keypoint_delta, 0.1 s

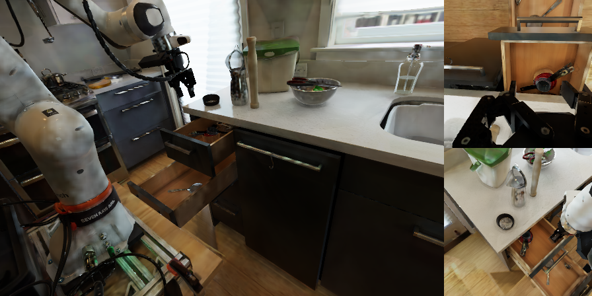R -168 239 833, 16 99 3, -74 11 66, 65. Camera 365, -6 51 86, 99 13 0

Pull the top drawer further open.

R501527508495503523490500483
